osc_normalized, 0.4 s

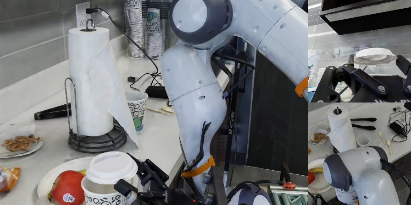R 426 93 146, 76 5 65, 6 -100 1, 88. Camera 307 683 502, 9 -93 -36, -100 -10 0

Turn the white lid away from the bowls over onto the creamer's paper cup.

[0.003, 0.000, -0.003, 0.000, 0.000, 0.000, -0.75]
